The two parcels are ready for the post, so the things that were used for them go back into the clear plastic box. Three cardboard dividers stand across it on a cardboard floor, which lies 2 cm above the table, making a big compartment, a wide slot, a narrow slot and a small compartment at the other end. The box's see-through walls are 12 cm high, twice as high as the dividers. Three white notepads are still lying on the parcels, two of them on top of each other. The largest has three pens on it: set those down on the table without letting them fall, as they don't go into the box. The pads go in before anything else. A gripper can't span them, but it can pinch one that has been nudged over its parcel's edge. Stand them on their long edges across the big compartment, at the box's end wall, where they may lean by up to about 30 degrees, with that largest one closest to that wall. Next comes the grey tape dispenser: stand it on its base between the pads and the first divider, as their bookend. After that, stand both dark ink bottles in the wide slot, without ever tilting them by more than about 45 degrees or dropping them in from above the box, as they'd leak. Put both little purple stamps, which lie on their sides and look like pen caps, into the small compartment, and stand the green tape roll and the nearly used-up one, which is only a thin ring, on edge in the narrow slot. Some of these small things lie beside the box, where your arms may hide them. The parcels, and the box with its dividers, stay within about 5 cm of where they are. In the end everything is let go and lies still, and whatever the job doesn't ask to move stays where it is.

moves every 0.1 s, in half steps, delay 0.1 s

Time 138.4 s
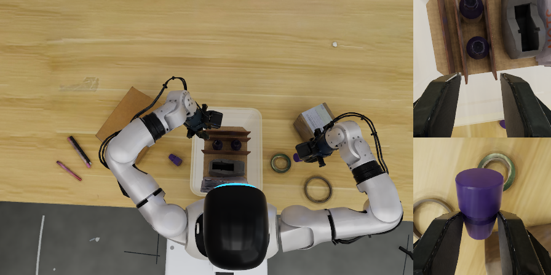C572 R561736313470595495471496596022e590690273 L495734328539591487482494402027e449684300

R379438558503518518490 L373506489515530516505
R384460573510522513490 L388546477518536514507
R392482587516524509490 L407576465521542509505
R404522595522528500490e433502577 L454604458517548500505
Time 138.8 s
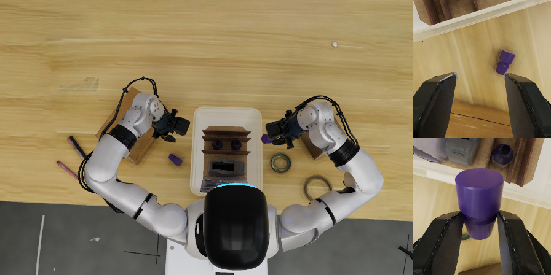C572 R538727324459591499479492598022e583694289 L473737325531594490466501406034e439685291

R413548596526528494490e428512569 L490616459513552490500
R434586579524530480490 L508610471507546497500
R450610564523532472490 L505596485505536507500
R479606545520530469490 L501556497505520509500
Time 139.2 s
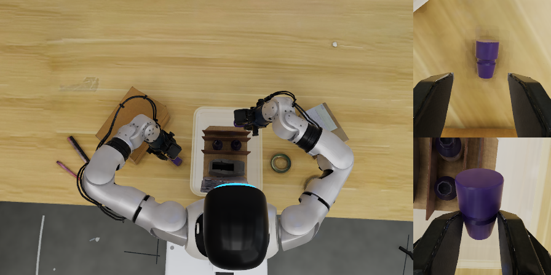C572 R521739338465592515494481598022e570698301 L470756319529595487441507419038e436692288

R496592529517526472490 L496524500502506506500e501518504
R508548521512516482490 L496504500
R503512514510506492490
R500490511506500500490 L502496506
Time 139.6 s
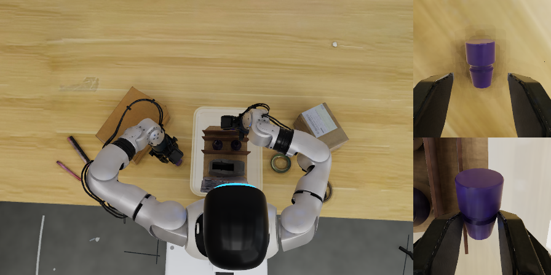C572 R520755341482595524504476597022e562706305 L469762318525596487436506423038e437695290

R492488507
R492488507
R492488507
R491488505
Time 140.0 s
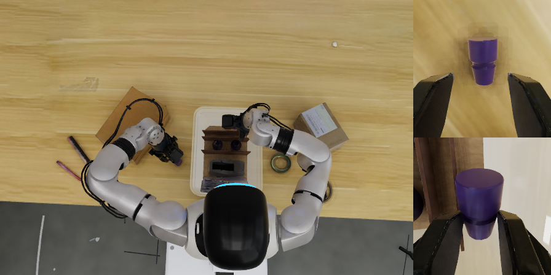C572 R521755342483595525504475597022e562706305 L469762319525596487437506423038e437695290

R493490505
R494494502
R496498500
hold
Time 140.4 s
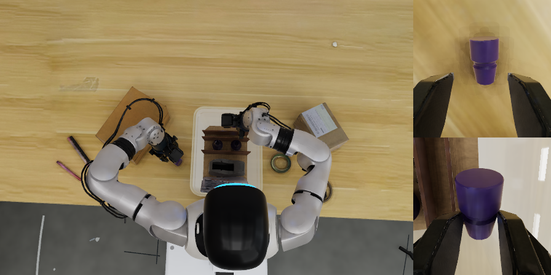C572 R520753342482595527504474596022e562706305 L469761319525596487437507423038e437695290

hold
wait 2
R500518500 L497522499
R503534501 L497544497
R503538503 L496552500
